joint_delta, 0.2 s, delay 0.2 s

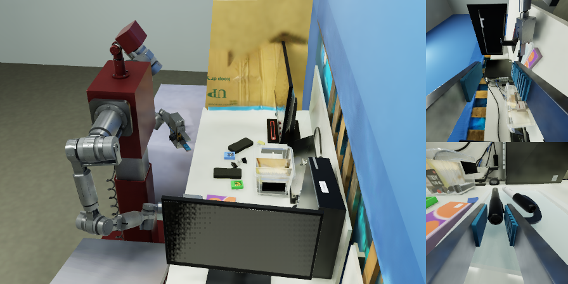R joints 98 -82 20 65 -86 -52 -59, 400 -143 29, 96 19 -22, 18 -98 -6, 23. L joints -40 -69 116 -122 58 -31 44, 223 122 181, 52 -85 0, 0 0 -100, 42. Camera 503 -1498 1314, -9 82 -56, 99 10 0

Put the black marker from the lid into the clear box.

R492504515544520507450477 L500500500500500500500499
